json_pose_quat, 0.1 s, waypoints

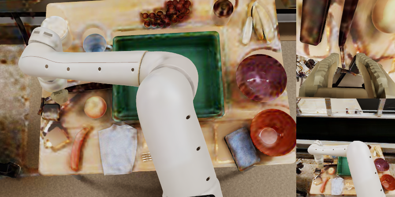R 577 204 50, 0 0 -100, -96 -28 0, 41. Camera 154 -20 1323, 28 -3 -96, -10 -99 0
{"arm": {"position": [0.577, 0.204, 0.050], "rotation": [0.000, 0.800, -0.600, -0.001], "gripper": 0.041}}

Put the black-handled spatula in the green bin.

{"arm": {"position": [0.578, 0.205, 0.049], "rotation": [0.000, 0.800, -0.601, -0.001]}}
